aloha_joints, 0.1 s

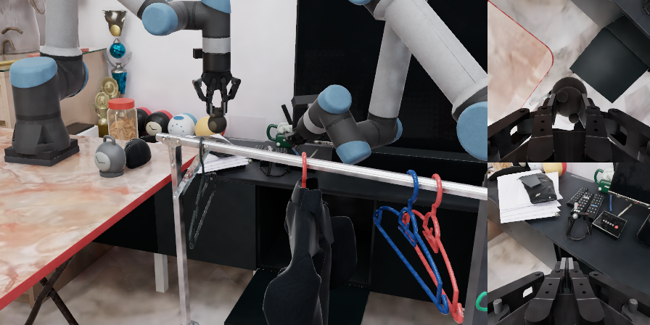R joints -123 -41 123 -222 -107 14, 288 -48 739, 64 45 -62, 57 -82 0, 1. L joints -265 -83 121 -128 -90 -120, 170 153 856, 0 1 -100, 57 -82 -1, 27. Camera -1286 -336 1213, 91 26 -32, 27 -96 0
[-4.633, -1.450, 2.114, -2.228, -1.570, -2.101, 0.32, -2.152, -0.717, 2.148, -3.870, -1.866, 0.240, 0.01]

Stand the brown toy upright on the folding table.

[-4.833, -1.599, 2.328, -2.301, -1.571, -2.197, 0.00, -2.152, -0.717, 2.148, -3.870, -1.866, 0.240, 0.00]
